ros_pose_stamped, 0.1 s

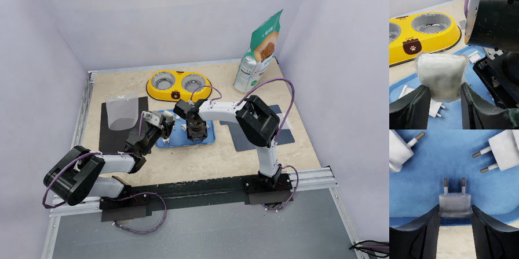R 244 -28 21, 22 -1 -98, -2 -100 1, 38. L 289 90 139, 81 -59 -2, -59 -81 0, 34. Camera -190 12 889, 49 -3 -87, -10 -99 -2
right_pose: {position: {x: 0.2440, y: -0.0275, z: 0.0213}, orientation: {x: 0.994, y: -0.011, z: 0.110, w: 0.004}}
right_gripper: {position: 0.0381}
left_pose: {position: {x: 0.2885, y: 0.0901, z: 0.1394}, orientation: {x: 0.680, y: -0.222, z: 0.665, w: 0.215}}
left_gripper: {position: 0.0341}

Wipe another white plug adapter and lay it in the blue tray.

right_pose: {position: {x: 0.2430, y: -0.0285, z: 0.0213}, orientation: {x: 0.994, y: -0.006, z: 0.110, w: 0.008}}
right_gripper: {position: 0.0552}
left_gripper: {position: 0.0000}
